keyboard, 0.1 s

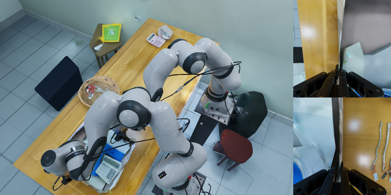R -156 1170 489, 7 99 9, 48 -11 87, 10. L -413 1165 245, 1 100 2, 48 -2 88, 6. Camera 1229, -1 83 55, 100 1 0

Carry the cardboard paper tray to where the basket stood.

R> f4 x9 L> f4 x6
